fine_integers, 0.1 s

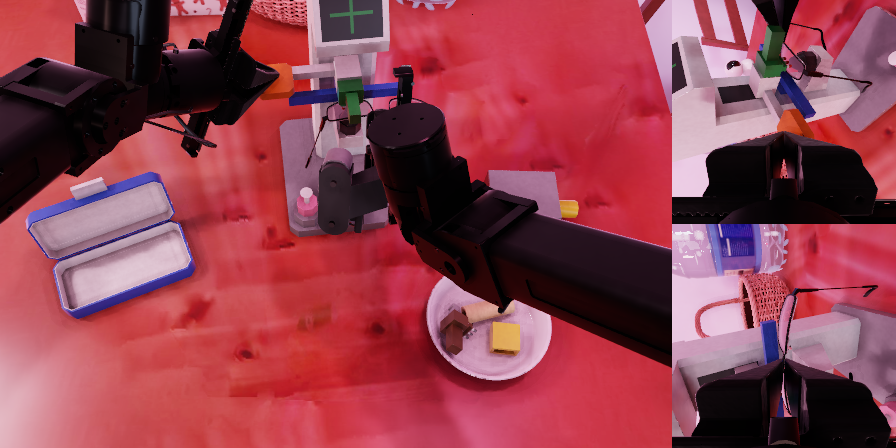R 436 -44 165, 90 19 -40, -41 1 -91, 2. L 456 75 205, 58 -62 -53, -35 39 -85, 0. Camera 0 0 711, 48 1 -88, 2 -100 0
43590,-4354,16490,-15506,13806,-8091,226,45612,7543,20451,-8944,22982,-12718,0

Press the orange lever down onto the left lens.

43594,-4351,16494,-15507,13821,-8082,0,45311,7756,20093,-9175,23325,-12433,0
